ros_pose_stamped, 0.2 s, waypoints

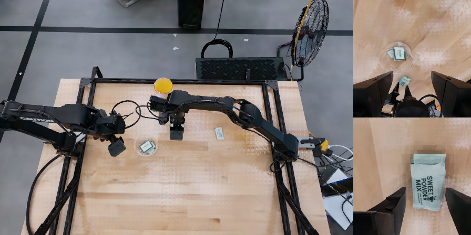R 118 2 34, -1 -1 -100, 100 -4 -1, 40. L 16 233 175, 16 -26 -95, 83 55 -1, 56. Camera -291 -1 1050, 41 1 -91, 2 -100 0
right_pose: {position: {x: 0.1183, y: 0.0018, z: 0.0343}, orientation: {x: -0.720, y: -0.694, z: 0.007, w: 0.002}}
right_gripper: {position: 0.0396}
left_pose: {position: {x: 0.0162, y: 0.2330, z: 0.1752}, orientation: {x: 0.468, y: 0.870, z: -0.078, w: 0.135}}
left_gripper: {position: 0.0561}

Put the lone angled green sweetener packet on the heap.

right_pose: {position: {x: 0.1144, y: -0.0418, z: 0.0434}, orientation: {x: -0.799, y: -0.601, z: 0.007, w: 0.008}}
right_gripper: {position: 0.0563}
left_pose: {position: {x: 0.0160, y: 0.2326, z: 0.1744}, orientation: {x: 0.470, y: 0.869, z: -0.078, w: 0.131}}
left_gripper: {position: 0.0564}
